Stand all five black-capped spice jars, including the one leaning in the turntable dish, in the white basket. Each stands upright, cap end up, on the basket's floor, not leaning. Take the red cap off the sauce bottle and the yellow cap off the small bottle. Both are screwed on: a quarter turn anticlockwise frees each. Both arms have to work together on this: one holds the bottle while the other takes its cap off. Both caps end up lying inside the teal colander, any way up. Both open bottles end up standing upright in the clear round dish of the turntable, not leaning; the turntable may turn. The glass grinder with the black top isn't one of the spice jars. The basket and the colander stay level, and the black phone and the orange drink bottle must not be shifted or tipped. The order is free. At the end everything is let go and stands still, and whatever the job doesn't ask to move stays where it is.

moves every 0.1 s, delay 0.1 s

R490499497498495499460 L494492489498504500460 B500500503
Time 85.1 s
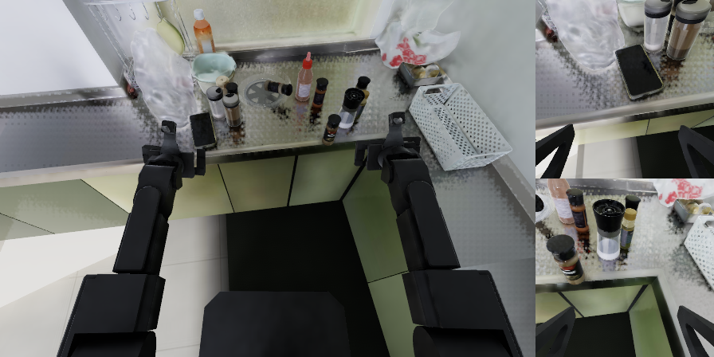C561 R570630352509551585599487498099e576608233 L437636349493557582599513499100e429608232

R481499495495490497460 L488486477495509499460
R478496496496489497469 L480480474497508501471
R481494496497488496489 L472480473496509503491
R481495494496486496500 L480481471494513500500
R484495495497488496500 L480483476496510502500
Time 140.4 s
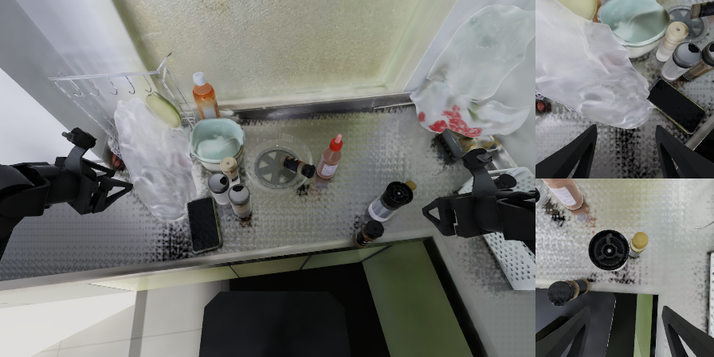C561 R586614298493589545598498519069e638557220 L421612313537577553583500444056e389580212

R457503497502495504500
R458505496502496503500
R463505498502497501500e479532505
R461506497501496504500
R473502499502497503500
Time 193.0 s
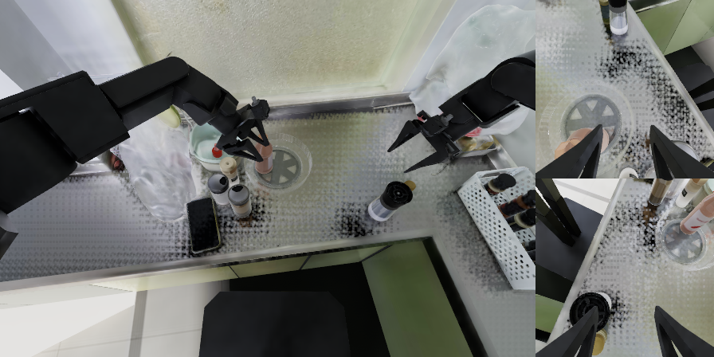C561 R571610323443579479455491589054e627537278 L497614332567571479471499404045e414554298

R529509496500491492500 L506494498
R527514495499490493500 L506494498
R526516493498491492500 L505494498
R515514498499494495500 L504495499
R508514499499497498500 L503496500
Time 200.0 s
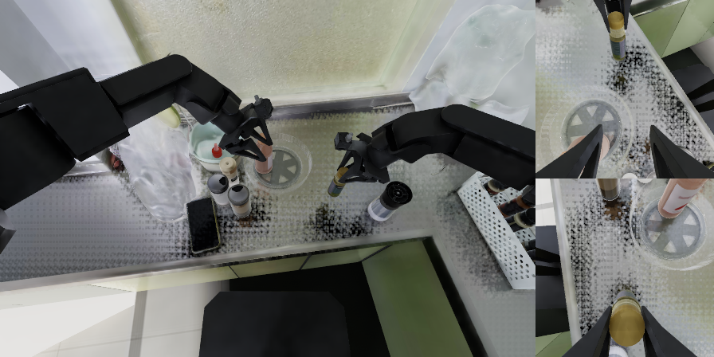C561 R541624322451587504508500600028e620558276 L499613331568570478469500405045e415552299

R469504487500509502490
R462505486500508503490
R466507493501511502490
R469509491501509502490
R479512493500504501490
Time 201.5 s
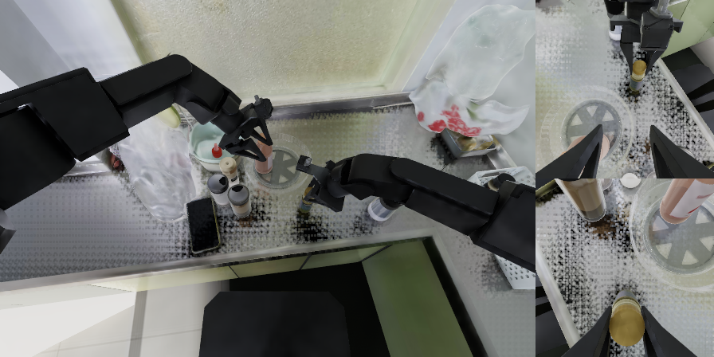C561 R524638316452586517533500594027e611574271 L499613331568570478469500405045e415552299

R499504500
R499503501
R499503501
R499503501
hold
hold
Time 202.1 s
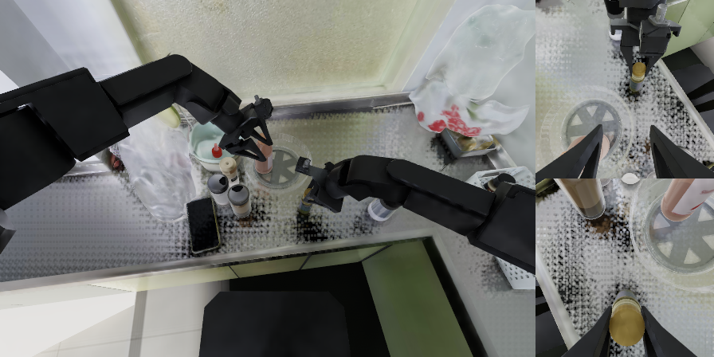C561 R524639316453587517533500594027e611575271 L499613331568570478469500405045e415552299

hold
hold
R500499500500500500525
R500499500500500500525
R500499500500500500522
R500499500500500500505
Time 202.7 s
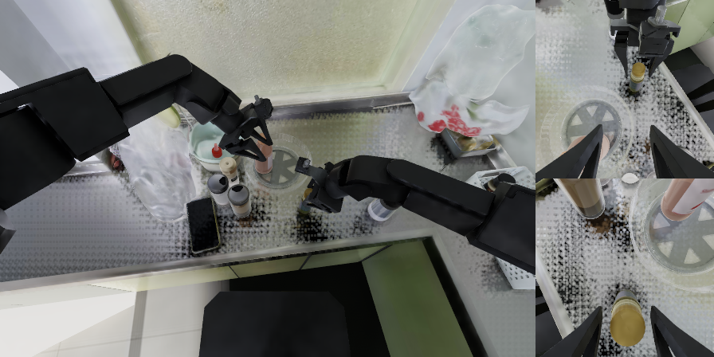C561 R524639317453587517534500594048e611575271 L499613331568570478469500405045e415552299

hold
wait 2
R501478499501501502500
R502457498502502504500
R506451492507504511500
R520462490510507514500
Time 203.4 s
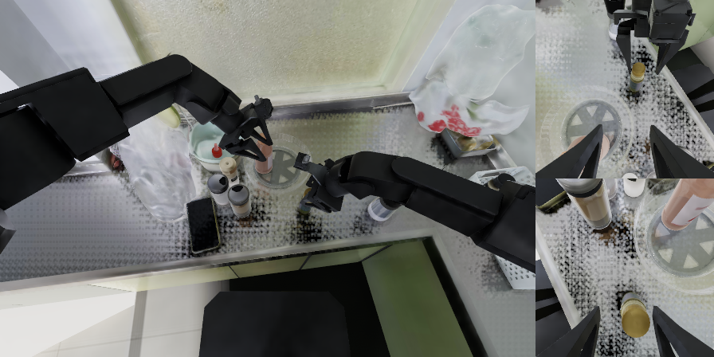C561 R522631316449584519535500594051e613574269 L499613331568570478469500405045e415552299

R531484478508508514515
R531492475508508514515
R531502477508509513509
R529510479509508513500
R523522483507508513500
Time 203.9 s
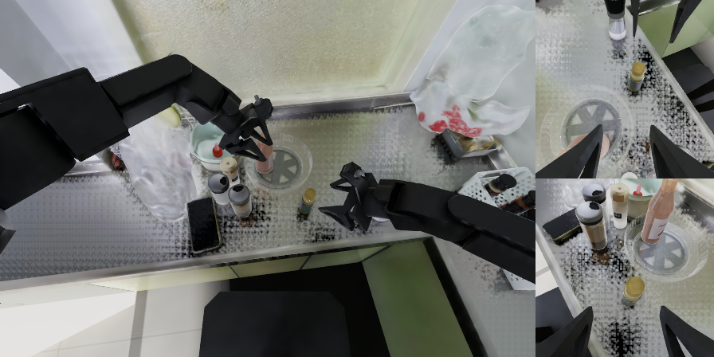C561 R532624307431561540549497587065e627570250 L499613331568570478469500405045e415552299

R522530489506509512500
R516536501507510511500
R510536505505509510500
R501527506503507508500
R499519508502505503500
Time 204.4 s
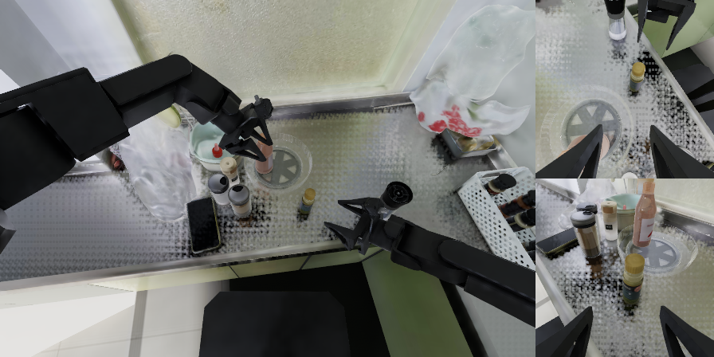C561 R537635304425538555559499581065e626574240 L499613331568570478469500405045e415552299

R499513510501503501500
R496510511
R497507510501502501500
R498504510
R499505509
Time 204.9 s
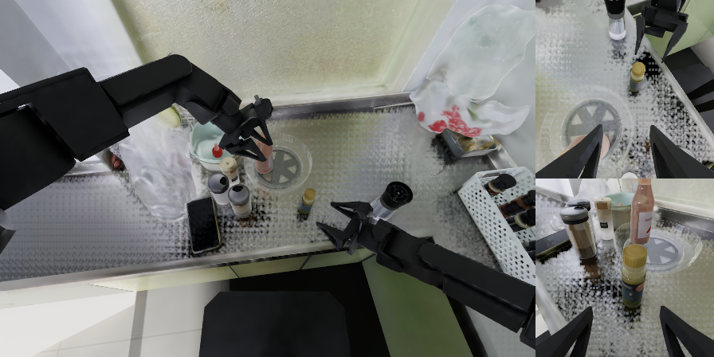C561 R534642306426533559563501578065e620581240 L499613331568570478469500405045e415552299

R498504509502501500500
R498504509
R498504508501501501500
R500502507
R502501505
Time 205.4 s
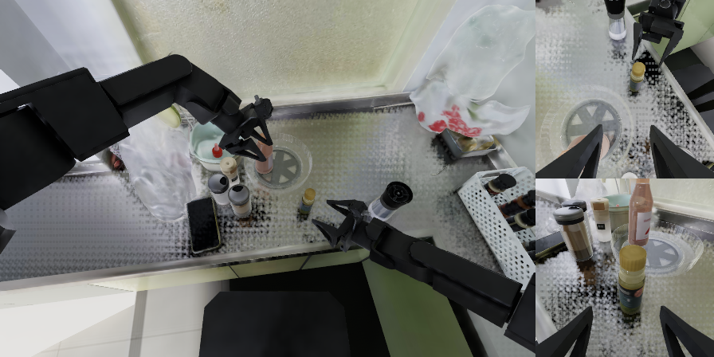C561 R532644308427531560564501577065e618584241 L499613331568570478469500405045e415552299

R503500504
R503499504
R503499504
R502499503
R502499502
hold
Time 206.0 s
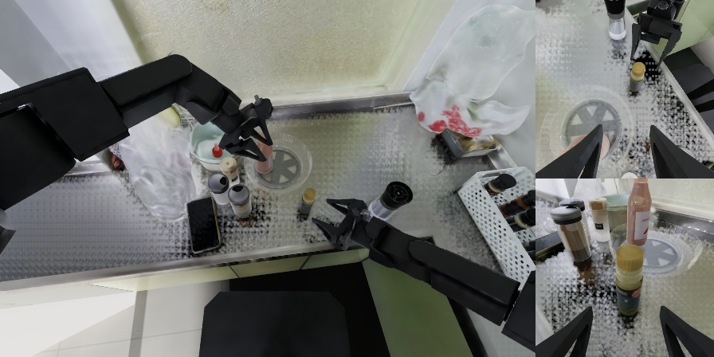C561 R532644309427531561564501577065e617584242 L499613331568570478469500405045e415552299

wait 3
R493503509
R484506517
R475508523
R470510519
R479511511
R487509506
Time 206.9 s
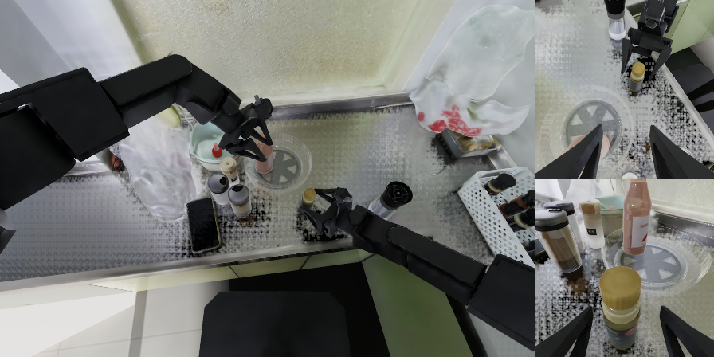C561 R524646318427529561564500577065e610588248 L499613331568570478469500405045e415552299

R495506501499500499460
R497503499499500499460
R496500498500500500460
R495499498500499501469
R495499497500499501469
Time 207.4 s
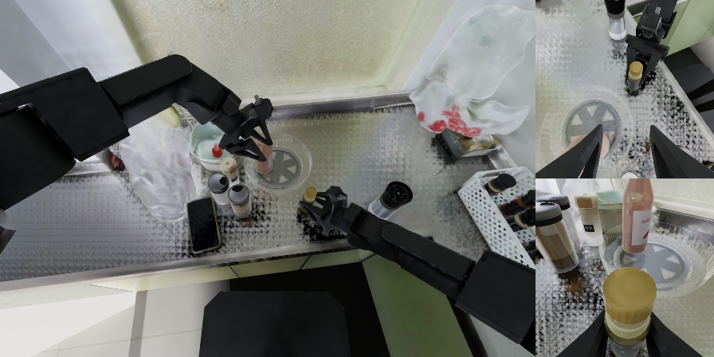C561 R523648319427531561564500576032e608589249 L499613331568570478469500405045e415552299

R496500498500500500469
R496476498
R495450498
R496453498502499504490
R504472501503500503490
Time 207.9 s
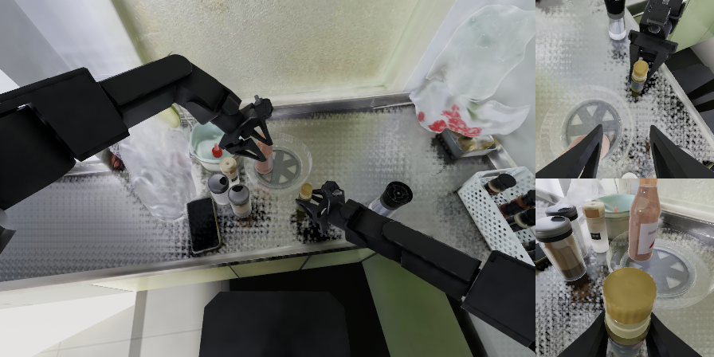C561 R519640319427532560563500577032e609589249 L499613331568570478469500405045e415552299

R505497500
R506499500
R506499500
R506499500
R505499500
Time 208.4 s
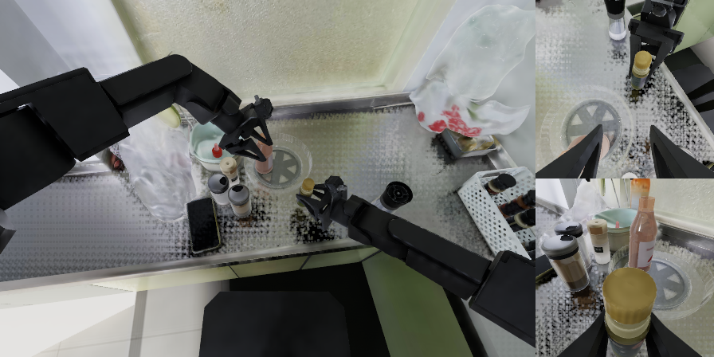C561 R519636319426531560563500578032e611587249 L499613331568570478469500405045e415552299

R504498501
R501498500
R500498500
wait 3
R499495500500495500490 L505486503500506500500
R498491500500490500490 L511473506500511500500
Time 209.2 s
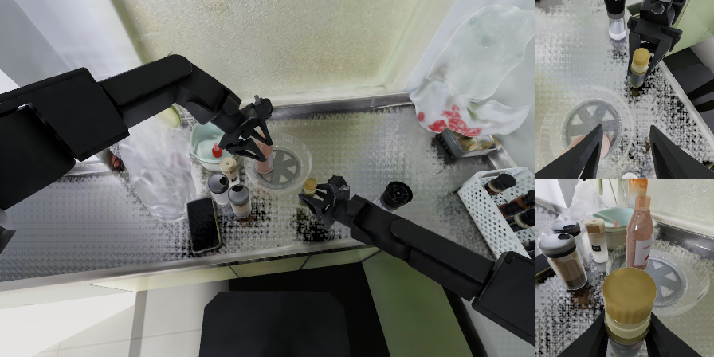C561 R521636318426531560563501578032e612586249 L499612331567570476467499405045e416552299

R501489504501488499490 L517465515502511500500
R501488508502487499490 L527484507501508500500
R500493505501487499490 L531507497500505500500e529496512
R502499505500490498490 L528516490499504500500e524502508
R501498507500488498490 L513513491499503502500
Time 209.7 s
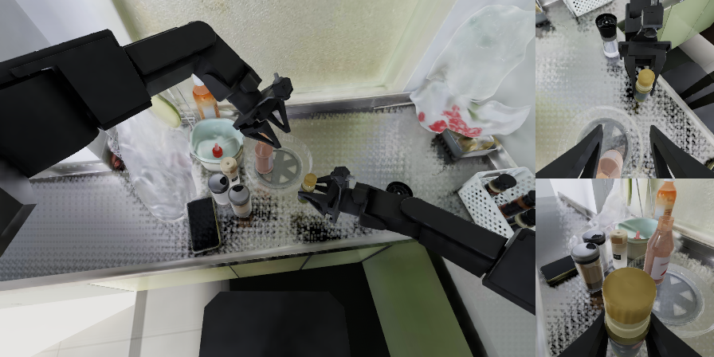C561 R519630318415529544546501589032e615581255 L508603333565569468455502411045e425545306

R499495507500484498490 L504503500
R499495513500483498490 L500502502
R499495515501483498490
R497500515501483497490 Le502491503
R490500513500483498490 Le502489504
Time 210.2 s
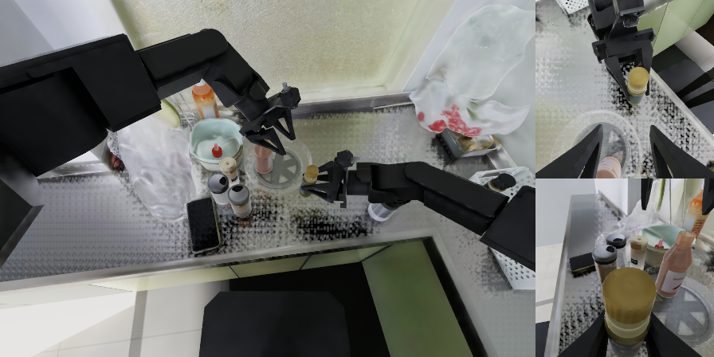C561 R519625320406530515515500599032e613573269 L511606331563570466453500412045e428545307

R486501513500483499490
R488502514500483499490 L502498499
R490505516500483498490 L502499499
R491506516500484497490 L501500498
R492505513500491497490
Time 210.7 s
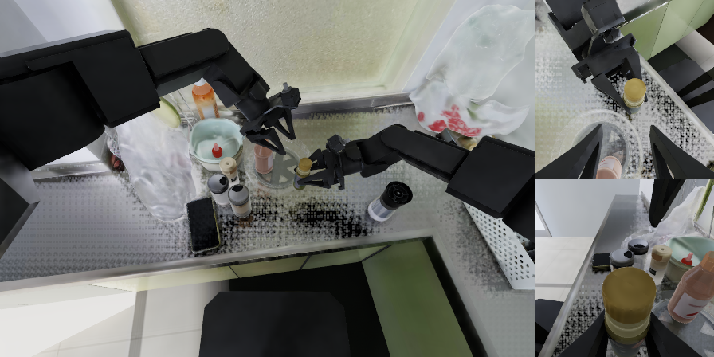C561 R515624323406529483482500598032e602568286 L511606331562570466453500412045e429543308

R494505510500495498490 Le501490503
R496506506500495499490 Le501489503
R494508508500494497490 L497499502
R490502510500494498490
R491502510501494498490
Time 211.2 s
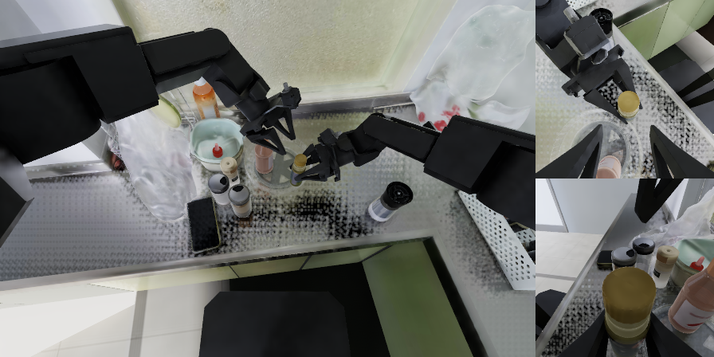C561 R513626326408529473471500596032e593564295 L511607331562571466453499412045e429541309

R495504507501496498490
R497504505
R499502503
R498501502
R497501502
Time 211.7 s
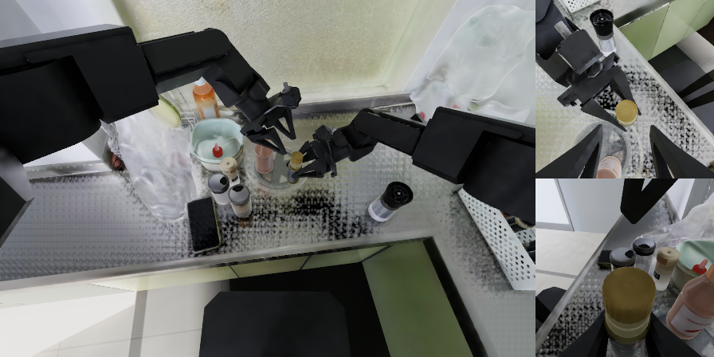C561 R512627327410530469468500595032e588562298 L511607331563570466453500412045e429541309

R497500502
R498500501
hold
hold
hold
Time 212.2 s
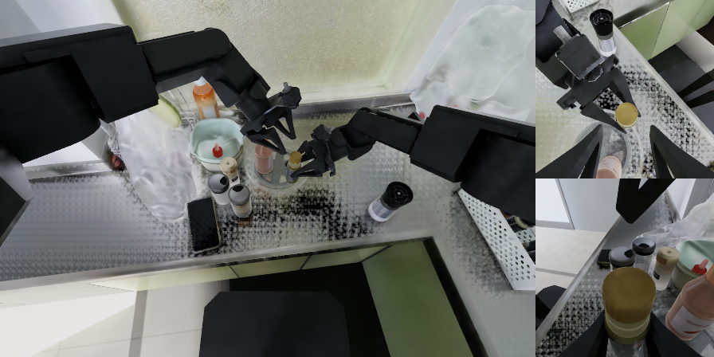C561 R511627328410531468467500594032e587562299 L511607331563570466453500412045e429541309

hold
L505507497
L510515494
L513521489
L517524485
L513523485
L509518489
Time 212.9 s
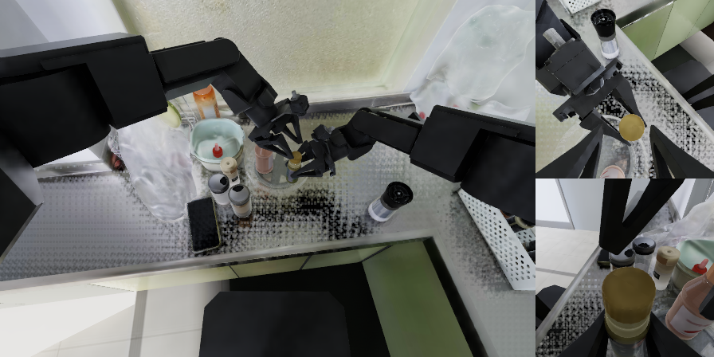C561 R511627328410531468467500594032e587562299 L516610330564570468453502412045e432543309

L505512494499500501460
L503510494499500501460
L502509495499500501471
L502508495499500501476
L502508495499500501476
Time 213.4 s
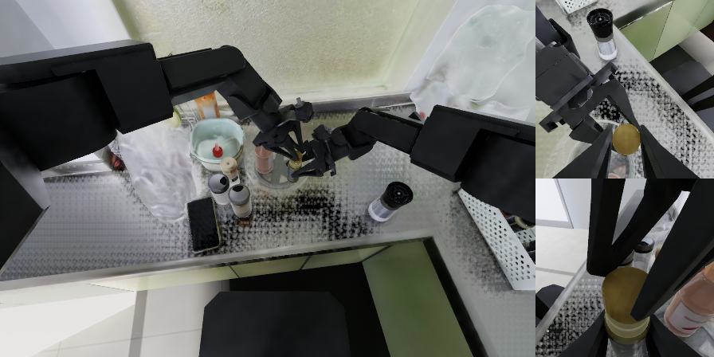C561 R512627328410532469468500595032e587562299 L517612329563570467453501412026e433545309

L502508495499500500476
R498498501500507501490 L502506496498492500490
R498497502500515501490 L501504498499484500490
R496490499499518505490 L498500496499481498490
R495489497500516505490 L497499493499482499490
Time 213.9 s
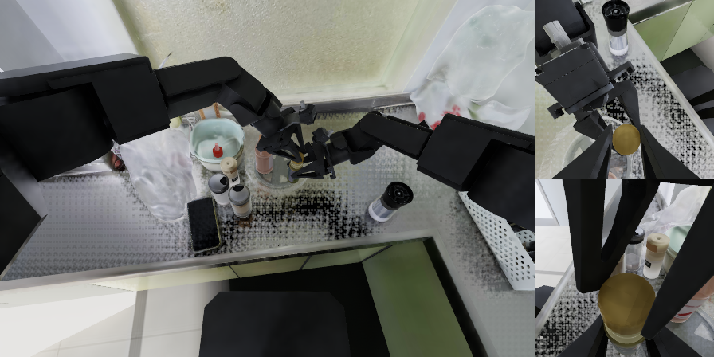C561 R512630330408536482481502598032e592566294 L519615330566571478467500405026e430548306

R496489499501516505490 L496498496499482499490
R497489499501516504490 L496496497499482498490
R496489498501516504490 L497496496499482498490
R496488497502516504490 L497497495499482499490
R497490496501515503490 L497497495499482499490
